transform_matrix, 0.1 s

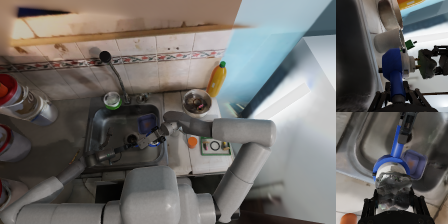R 350 10 336, 15 32 -93, 82 49 30, 52. L 336 118 278, 33 -91 -25, -15 -31 94, 24. Camera 42 -45 1238, 45 -2 -89, -8 -100 -2
right matrix: -0.552 0.820 0.151 0.350 0.812 0.488 0.321 0.010 0.189 0.300 -0.935 0.336; gripper: 0.052
left matrix: 0.932 -0.152 0.330 0.336 0.271 -0.315 -0.910 0.118 0.242 0.937 -0.252 0.278; gripper: 0.024

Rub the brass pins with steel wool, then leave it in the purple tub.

right matrix: -0.555 0.818 0.153 0.347 0.809 0.488 0.327 0.009 0.192 0.305 -0.933 0.354; gripper: 0.012
left matrix: 0.931 -0.149 0.334 0.337 0.272 -0.328 -0.905 0.121 0.244 0.933 -0.265 0.273; gripper: 0.000
